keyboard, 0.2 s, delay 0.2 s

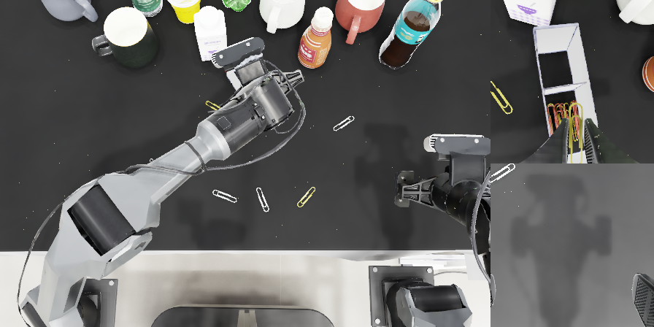R 302 742 153, 1 91 41, 100 -1 0, 98. L 25 784 331, 0 88 47, 92 -18 34, 9. Camera 893, 0 97 24, 100 0 0

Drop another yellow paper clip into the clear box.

L> x5
